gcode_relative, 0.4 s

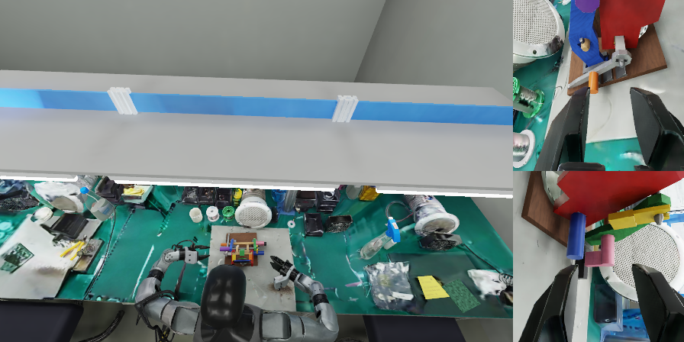R 258 -140 94, 55 80 -26, 34 7 94, 38. L 272 166 97, 31 -85 -43, -86 -5 -51, 30. Camera -48 -66 1090, 64 3 -76, 7 -100 2

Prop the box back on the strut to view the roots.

T1 G91 G1 X0.4 Y-0.5 Z0.3 A-0.2 B0.0 C0.0 S37.8
T2 G91 G1 X0.0 Y0.0 Z0.0 A0.0 B0.0 C0.0 S30.9
